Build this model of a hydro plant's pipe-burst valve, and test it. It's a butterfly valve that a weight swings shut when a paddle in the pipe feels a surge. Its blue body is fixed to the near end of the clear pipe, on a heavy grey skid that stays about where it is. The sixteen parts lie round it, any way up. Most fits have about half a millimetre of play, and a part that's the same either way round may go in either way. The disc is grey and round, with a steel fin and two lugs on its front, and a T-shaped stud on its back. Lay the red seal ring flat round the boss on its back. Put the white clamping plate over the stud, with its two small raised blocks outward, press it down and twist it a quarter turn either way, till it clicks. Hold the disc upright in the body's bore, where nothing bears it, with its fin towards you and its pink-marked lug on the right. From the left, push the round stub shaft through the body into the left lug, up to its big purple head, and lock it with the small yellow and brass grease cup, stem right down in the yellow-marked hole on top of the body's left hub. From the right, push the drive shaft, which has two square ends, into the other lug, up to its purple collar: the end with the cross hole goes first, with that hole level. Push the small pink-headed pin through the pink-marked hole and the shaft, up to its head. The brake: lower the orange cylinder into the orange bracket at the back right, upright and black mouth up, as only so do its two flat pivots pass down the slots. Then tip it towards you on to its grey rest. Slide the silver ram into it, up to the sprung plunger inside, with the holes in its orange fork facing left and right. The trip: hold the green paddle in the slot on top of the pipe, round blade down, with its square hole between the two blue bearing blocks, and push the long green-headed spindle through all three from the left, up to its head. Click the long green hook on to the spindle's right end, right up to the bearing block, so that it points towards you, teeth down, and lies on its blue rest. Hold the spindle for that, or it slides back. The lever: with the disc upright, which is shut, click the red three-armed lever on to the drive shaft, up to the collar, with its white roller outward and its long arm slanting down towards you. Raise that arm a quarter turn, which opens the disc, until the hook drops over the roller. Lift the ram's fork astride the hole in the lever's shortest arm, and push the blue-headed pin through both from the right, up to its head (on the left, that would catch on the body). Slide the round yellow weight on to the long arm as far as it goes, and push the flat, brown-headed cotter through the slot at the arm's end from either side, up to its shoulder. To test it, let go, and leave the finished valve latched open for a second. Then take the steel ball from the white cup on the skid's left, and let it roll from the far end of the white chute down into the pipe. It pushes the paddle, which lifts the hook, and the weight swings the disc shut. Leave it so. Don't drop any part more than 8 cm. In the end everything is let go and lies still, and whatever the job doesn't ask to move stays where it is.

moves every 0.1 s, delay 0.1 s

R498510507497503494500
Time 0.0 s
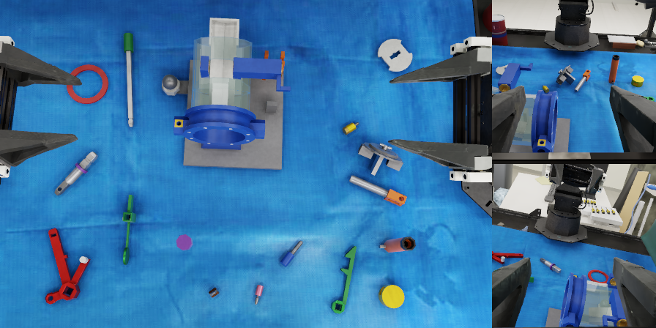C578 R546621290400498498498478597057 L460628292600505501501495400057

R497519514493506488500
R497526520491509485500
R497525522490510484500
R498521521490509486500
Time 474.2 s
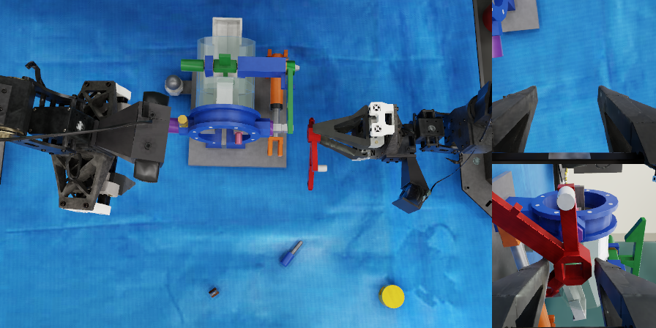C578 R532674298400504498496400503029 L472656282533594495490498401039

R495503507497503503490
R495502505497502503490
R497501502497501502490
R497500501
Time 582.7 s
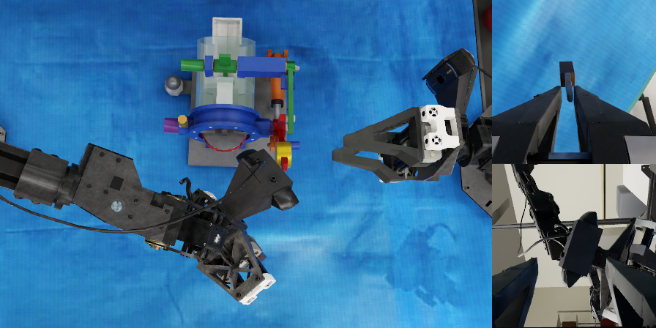C578 R534633283400495501495600497042 L511669255548587486553459426003

R503495485519502504491 L516467517492497476498
R504498485519502504500 L515467517492497476498
R505501485520502503500 L514468516493496477498
R505501484520502502500 L513468514494495477498
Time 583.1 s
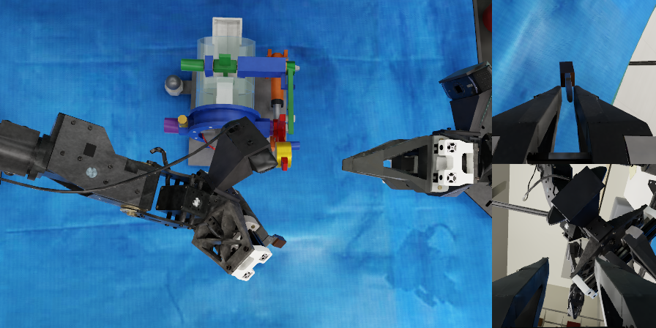C578 R536631278401489502490597521030 L516662260569570481541441431003

R505502484520502502500 L511471511495494478498
R505502484520501502500 L510473510496494479498
R505511485519501502500 L509474511498493479498
R504520485518501502500 L509473511499493478498
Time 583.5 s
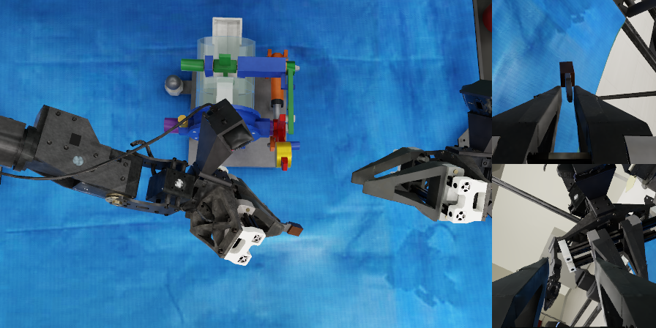C578 R539631273401485501487588545030 L519655263585551483530429436003

R502526489512501502500 L508474510498492480498
R500526494506500501500 L506476507499493483498
R499523497 L504480503500495487498
R499519498 L503484501500497490498
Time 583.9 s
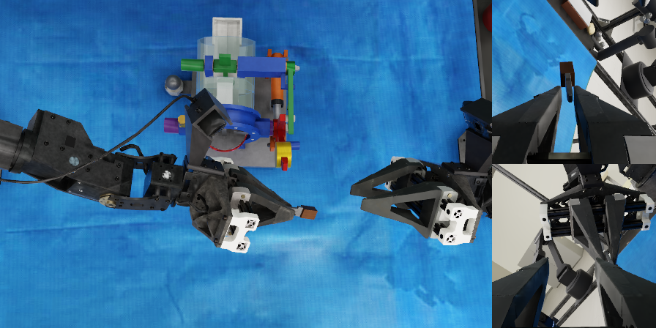C578 R540639271401484500486582556030 L522649267594532491520423440003

R499512498 L502489501500498493498
R499508498 L502490501500497493498
R499504498 L502490501500497493498
R499503498 L502490501500497492498
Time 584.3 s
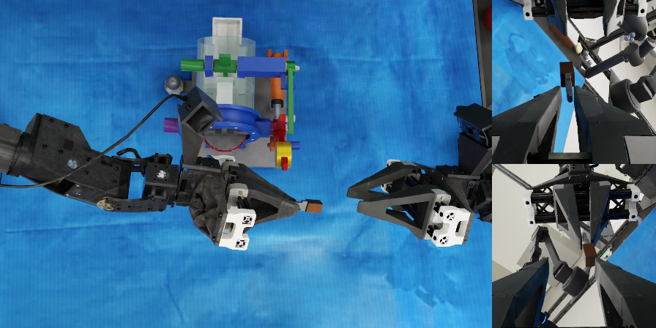C578 R540642271401483500486582556030 L523645268597523494516421441003

R499502498 L502492501500497493498
R499502498 L502492501500497493498
R499502498 L502492500501497493498
R499501498 L501496499501499496498
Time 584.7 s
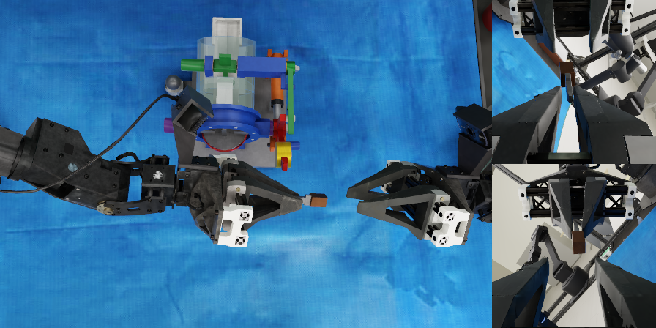C578 R540643270401484499486581556030 L524642269599515498511419443003

L501498498
L501500498
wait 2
R490499499500499502500
R483498499500499503500
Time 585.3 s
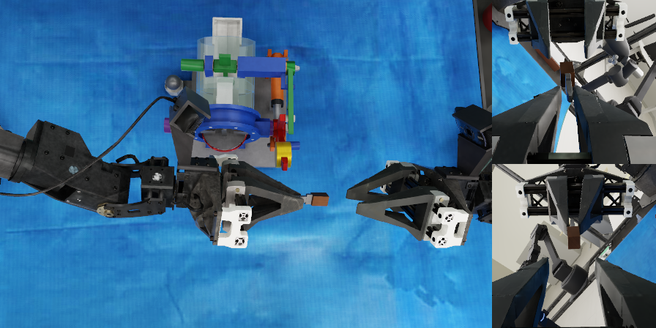C578 R539643270401484498486581556030 L524641269599513499510419442003

R479497502500500504500
R482496502500500504500 L500498498
R485495502
R488495502
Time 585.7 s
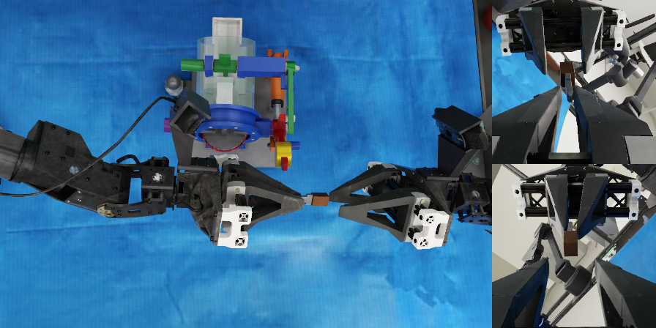C578 R534644269402481497483581557030 L524641269599513499510419442003

R489494501
R489495502
R491496503
R492496502
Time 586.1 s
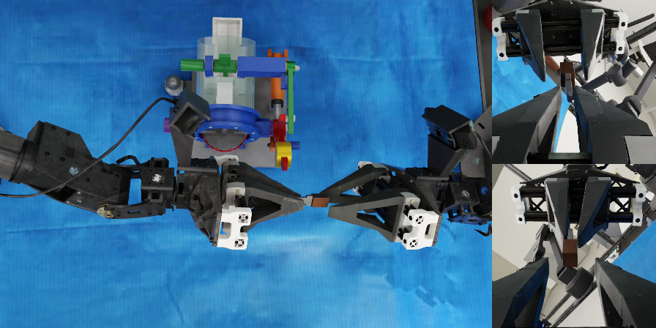C578 R531643269402480496482580557030 L524641269599513499510419442003

R491495502
R493495502
R495496503
R497497502
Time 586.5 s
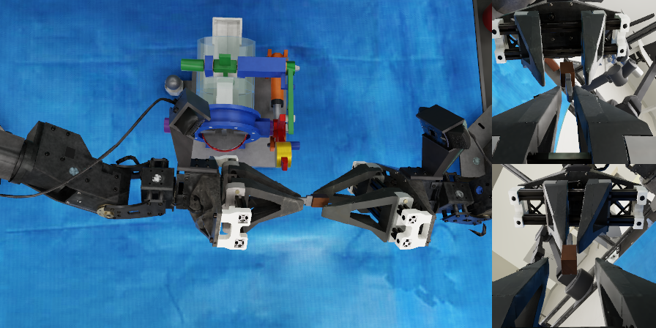C578 R529643269402480496482580557030 L524641269599513499510419442003

R497496502
R497496503499501501471
R498496503499501501471
R498497502500500501485
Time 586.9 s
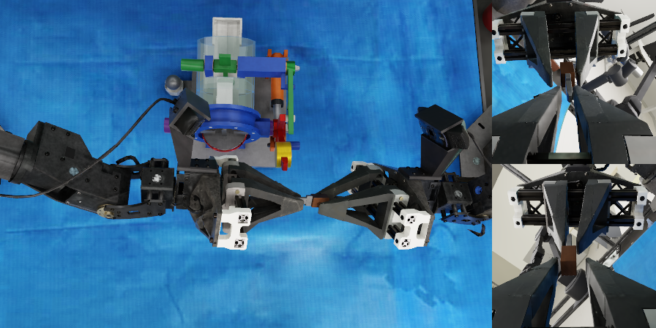C578 R529643269402480496482580557013 L524641269599513499510419442003

R498498503500501500491
R498498503500501500491
R499497503499501501491
R499497503
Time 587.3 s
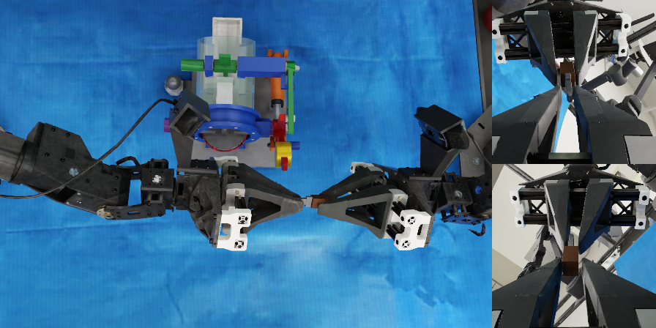C578 R529643269402481495481580557010 L524641269599513499510419442003

R499497503
R499497503 L501499502
R499497503
R499498503
R499499503
R499498503
R499498503
R499498503
R499499503
R499498503
R499498503
R499499503
R499499503
R499498503
R499498503 L501500501500500500514
R499499503 L500500501500500500509
R499499503 L500500501500500500505
R502501496
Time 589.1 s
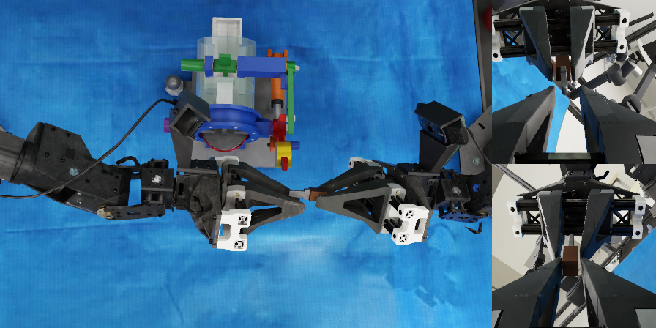C578 R528642271402479498482581556010 L524641269599512498509419442012

R502502494
R502502495
R501502496
R501502497
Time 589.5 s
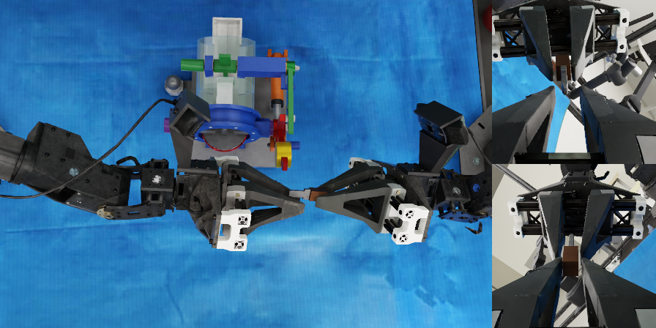C578 R528641270402479498481581556010 L524641269599512498509419442012

R501502498 L492500501
L486499501
L482497501
L486495500
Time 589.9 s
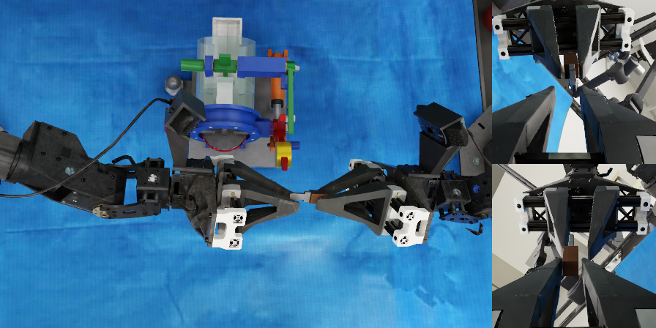C578 R528642270402479497481581556010 L522642269599513499510419442012

L487496499
L488496498
L487496497
L487497497
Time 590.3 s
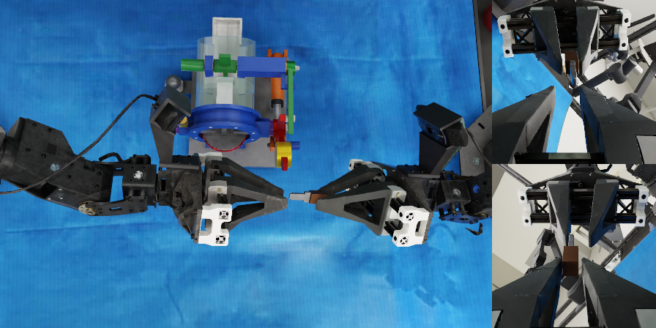C578 R528642270402479497481581556010 L518641270599513499510419442012

L487497497
L488497498
L490497498
L493498497
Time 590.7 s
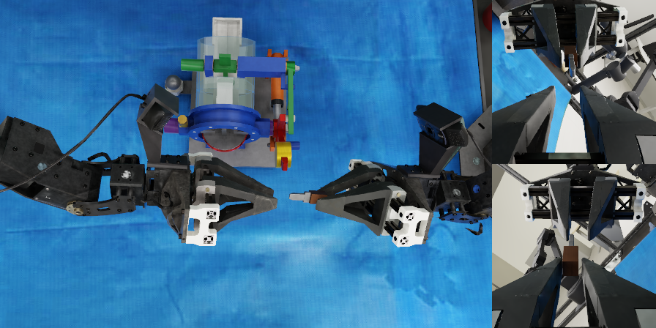C578 R528642270402479497481581556010 L516640270599513499510419442012

L495499497
L496499497
L496499498
L496499498
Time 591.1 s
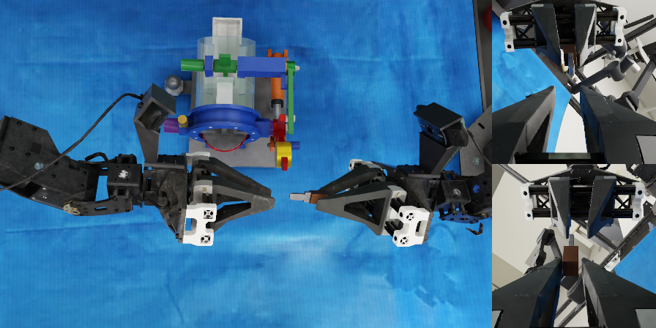C578 R528642270402479497481581556010 L515640270599513499510419442012

L497499497
L498499499
hold
hold
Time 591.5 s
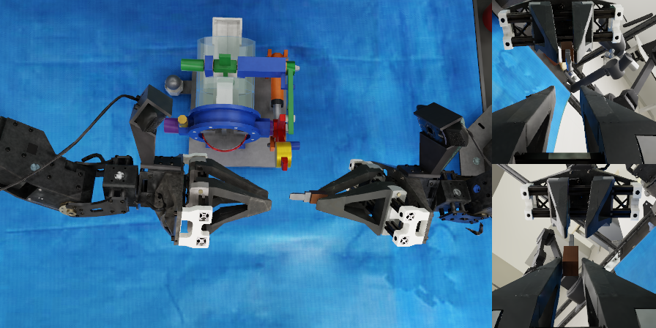C578 R528642270402479497481581556010 L514640269599512499509419442012

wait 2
R504510509504502496491
R507520516507502493491
R510527524509504491491
R509528527509505491491
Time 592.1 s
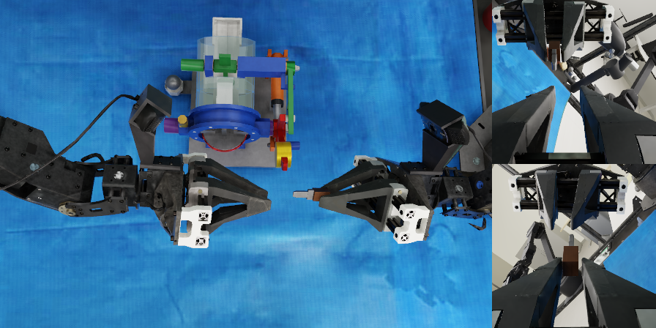C578 R530646272401484497486579560010 L514640269599512499509419442012

R508527523509504492491
R505519516506503494491
R504515514505502495491
R503514513505502496491
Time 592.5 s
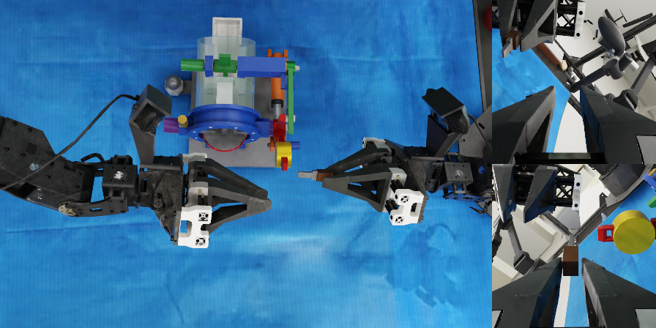C578 R533654279400493499494574567010 L514640269599512499509419442012

R502514514505503496491
R502512511505502496491
R502509509504502497491
R501507508502502498491
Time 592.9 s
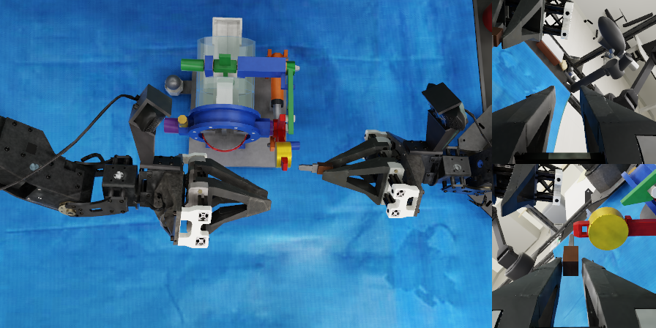C578 R534658282400497501498571570010 L514640269599512499509419442012

R497505506
R494502505
R493501504
R491499503
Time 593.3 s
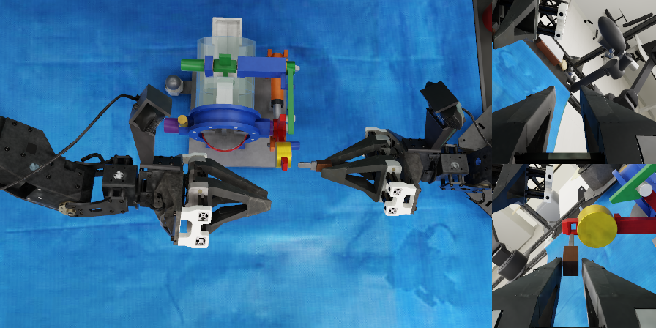C578 R533660283400499501500570571010 L514640269599512499509419442012

R491498502
R492498503
R494499502
R496498503
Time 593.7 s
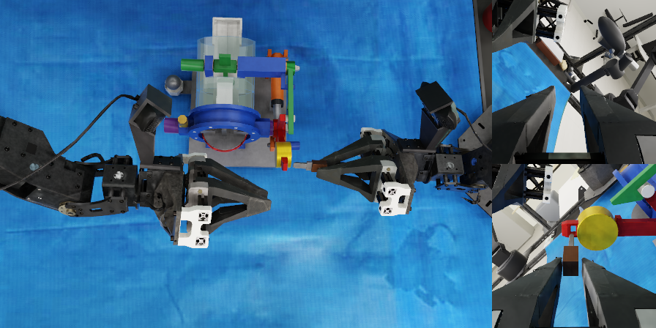C578 R532660283400499501500570571010 L514640269599512499509419442012

R496498503
R496498503
R496498503
R497499502
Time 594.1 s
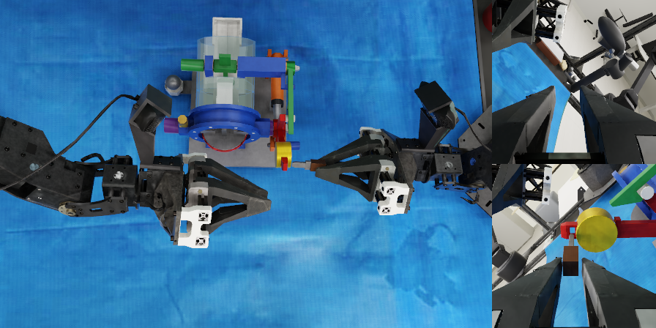C578 R531660283400499501500570571010 L514640269599512499509419442012

R498499501
hold
hold
hold
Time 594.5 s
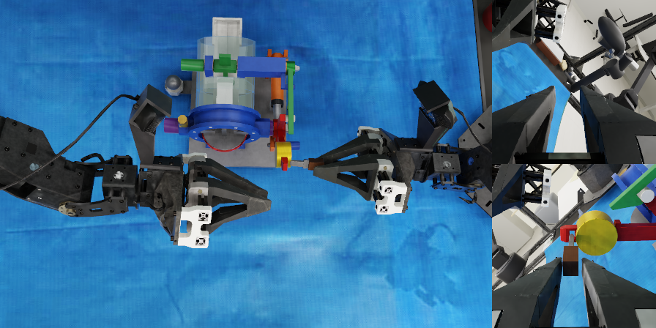C578 R531659284400499502500570571010 L514640269599512499509419442012

R499500501501497500491
R498500501502494499491
R497500502501496499491
R497498500
R496498499
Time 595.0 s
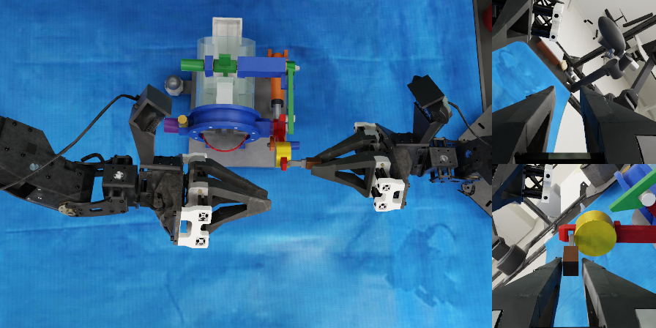C578 R530660284400500497498568573010 L514640269599512499509419442012

R496498500
R497498500
R498499499
hold
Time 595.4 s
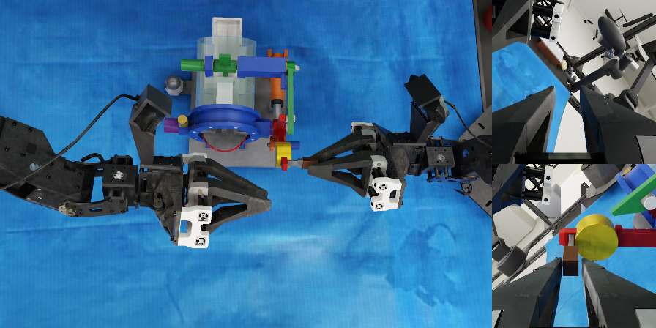C578 R529659284400499497498568573010 L514640269599512499509419442012

hold
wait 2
R498500499500499500508
R496500499
R494500500
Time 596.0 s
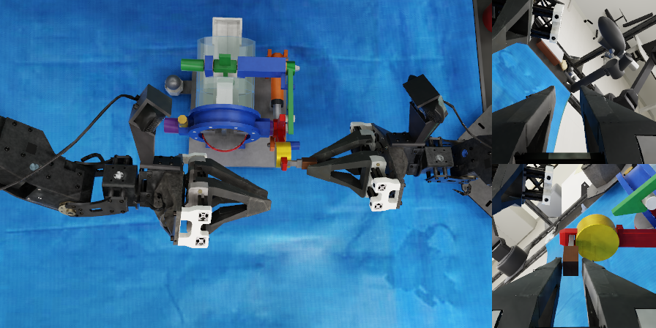C578 R528659284400499497498568573011 L514640269599512499509419442012

R493499500
R493500500
R494499500
R495500500
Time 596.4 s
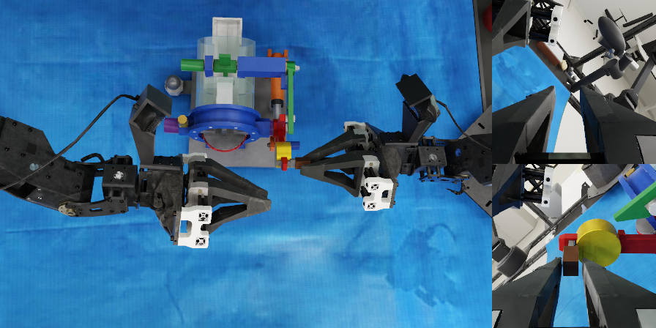C578 R526659284400500497497568573011 L514640269599512499509419442012

R495500500
R497500500
hold
hold
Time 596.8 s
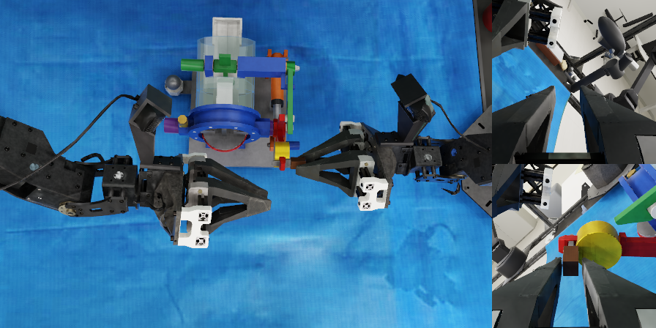C578 R525659284400500497497568573011 L514640269599512499509419442012

hold
R499500500
R498500500
hold
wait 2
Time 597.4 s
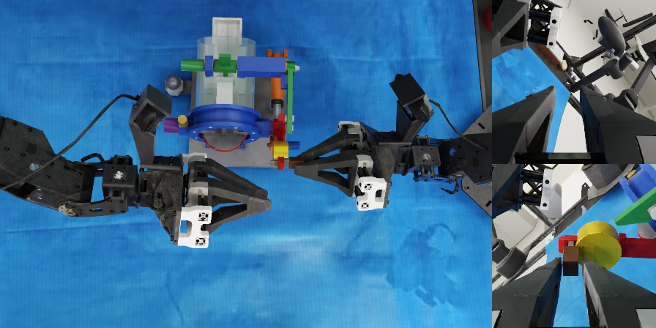C578 R524659284400499497497568573011 L514640269599512499509419442012

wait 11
R500500500500501500514 L491501512495497502532
R500500500500501500508 L482502524490495505532
L483501524491495505520
R501500498 L483505529491494506500
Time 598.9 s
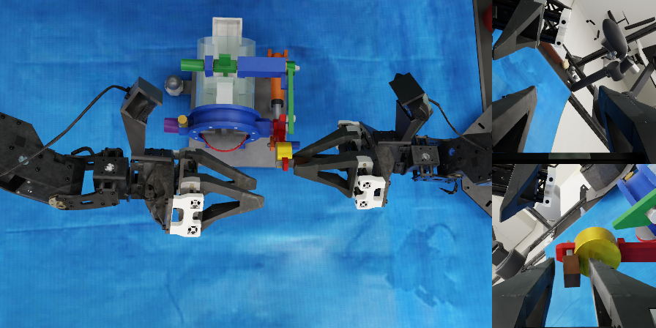C578 R524659285400499498498569573021 L511640272599515500512416446040

L482507532489494508500
L483508532489494508500
R508500500 L483509535489493509500
R517500501 L482512534489493510500
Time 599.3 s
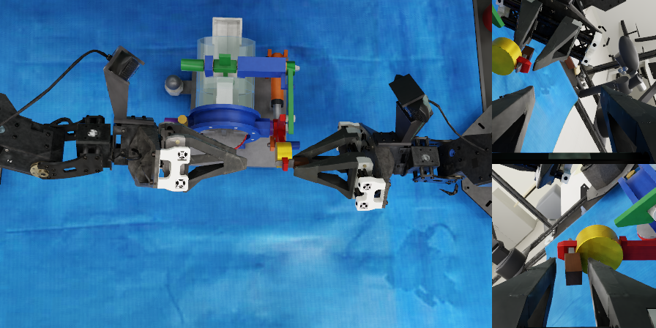C578 R524659284400500497498569573019 L505641283597524505524411461043

R520500500 L484511532491493509500
R523500498 L483512532491493510500
R525501495 L482514533489492511500
R522501496 L485511529490493509500
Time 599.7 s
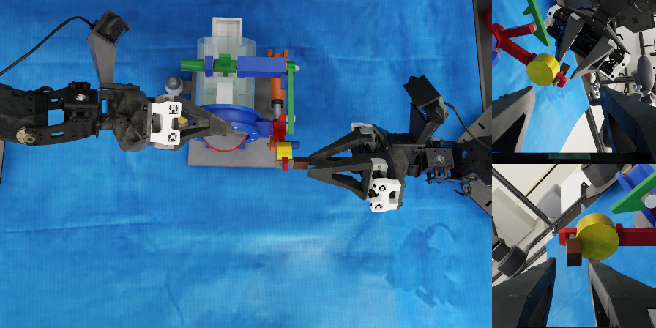C578 R530660284400500498498569573019 L499644294593535509536411474043

R523503493 L483512529489492510500
R526503492 L479513530488492511500
R520502494 L477515531486490512500
R512502499 L476515531486490512500
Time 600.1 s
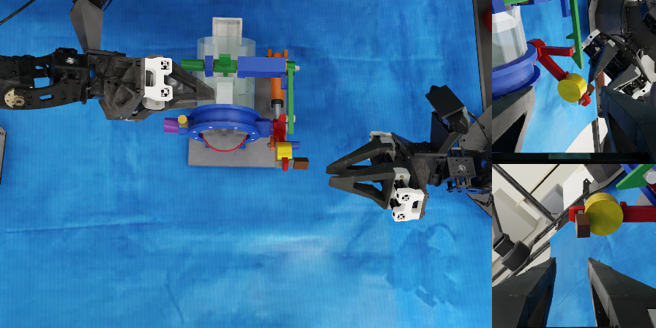C578 R537660280400499497497569573019 L493647305587547512548413491043

R506501504 L475515528485489512500
R504501504 L475515526485489513500
R504502503 L476515521485489514500
R504502502 L479512518485489513500
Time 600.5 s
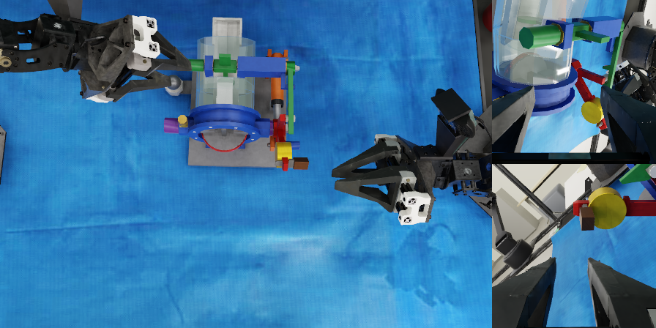C578 R538660280400499497497569572019 L485651313579560513559420512043

R504501502 L483510515486489513500
R502501502 L486510513486488513500
L490511511486488513500
L492512510486488513500
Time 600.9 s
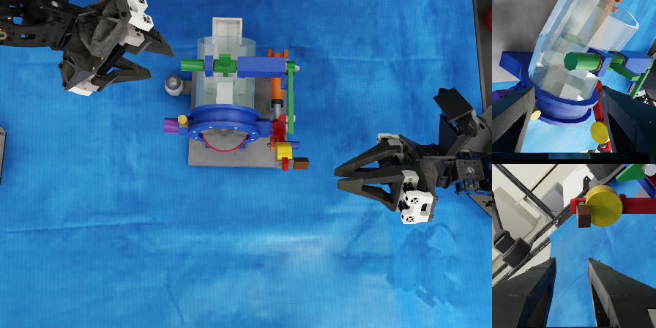C578 R539661280400499497498569573019 L477655319565575511567436538043

L494514510486488513500
L495515510485487513500
L497517510485487513500
L498520510485487513500
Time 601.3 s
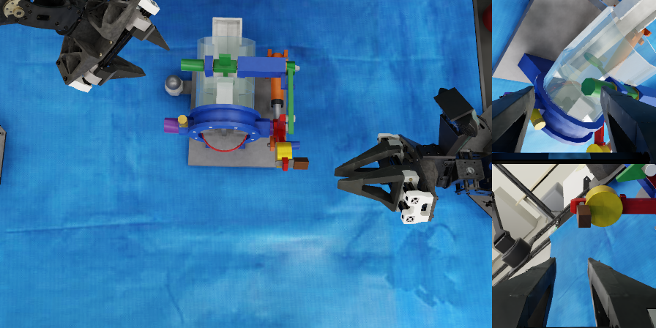C578 R539661280400499497498569573019 L475659321552585506568454557043

L499524510485487514500
L500527509485487514500
L501530509485487513500
L500530508487488512500
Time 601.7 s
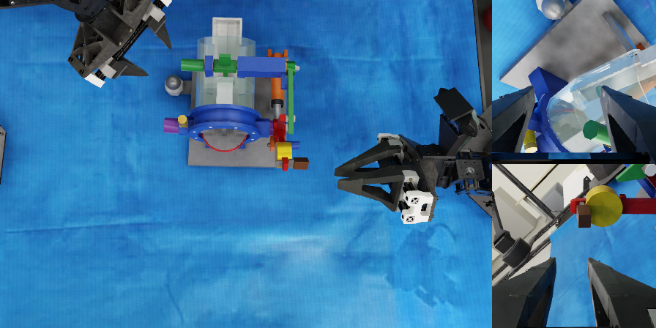C578 R539661280400499497498569573019 L475666324539592499564473572043

L500526506490490509500
L500522504492492507500
L501518503494494506500
L500516503495495505500
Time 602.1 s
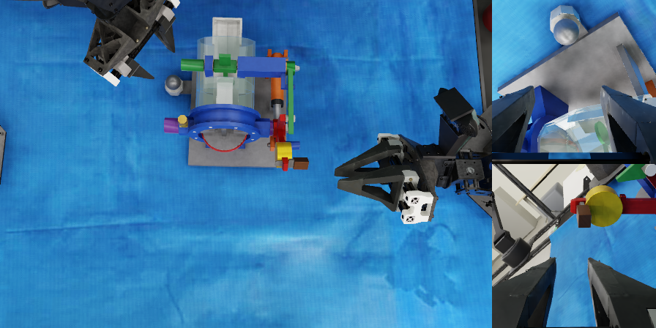C578 R539661280400499497498568573019 L475675327529595491557490581043

L500513503496495504500
L500511502496495503500
L499511502496496503500
L499510502497496503500
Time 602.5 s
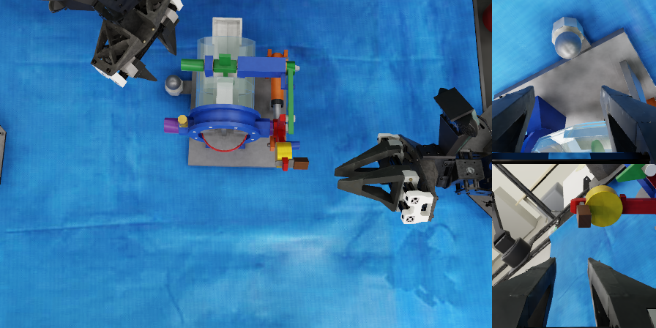C578 R539661280400499497498568573019 L475679327525596489554495584043

L499510502497496504500
L500508501497497503500
L500506501498498502500
L499504501498498502500
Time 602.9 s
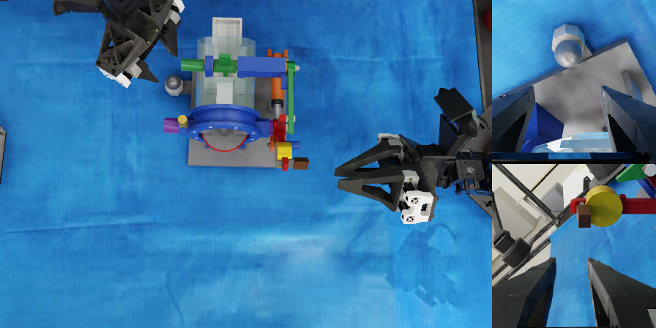C578 R539661280400499497498568573019 L475682328523596488552498585043

L499502501
L499502501
L499502500
L499502500
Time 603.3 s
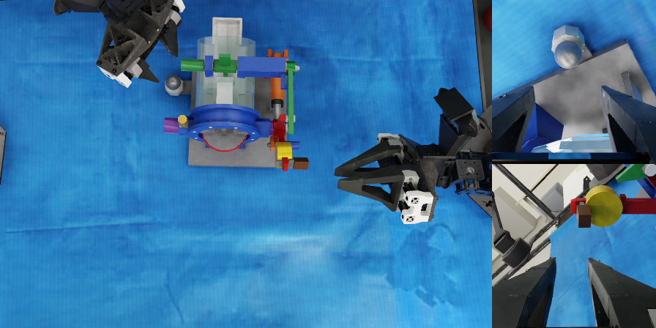C578 R539661280400499497498568573019 L475682328523597487552499585043

hold
hold
hold
hold
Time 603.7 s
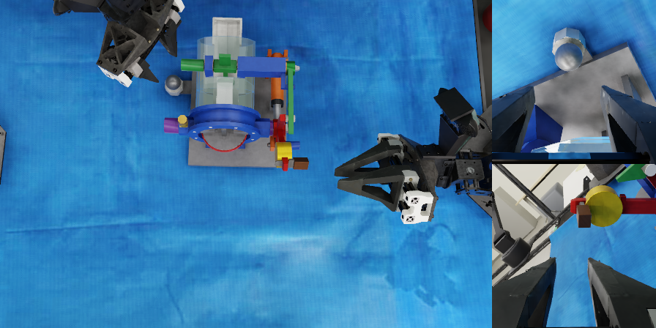C578 R539661280400499497498568573019 L475682328522597487551500586043

hold
L502511498
L504520497
L503520496
L502519494
L501518492
